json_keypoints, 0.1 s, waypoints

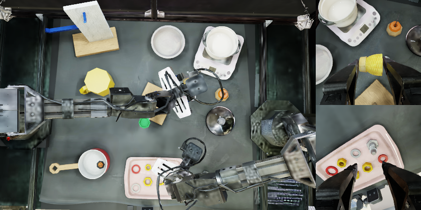R -159 -78 87, 0 1 -100, -50 -87 -1, 39. L 134 -123 149, 40 -58 -71, -88 -45 -13, 39. Camera 3 -17 860, 9 -1 -100, 3 -100 1
{"right": {"points": [-158.8, -79.8, 207.4, -144.4, -52.7, 87.7, -174.1, -103.9, 87.2]}, "left": {"points": [86.5, -53.4, 235.2, 107.8, -135.9, 145.7, 159.9, -109.4, 153.1]}}

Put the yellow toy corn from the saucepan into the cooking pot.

{"right": {"points": [-162.0, -81.9, 205.2, -147.5, -56.3, 85.3, -176.3, -106.6, 85.1]}, "left": {"points": [170.5, -96.5, 221.1, 220.2, -186.2, 158.0, 237.1, -175.6, 159.4]}}
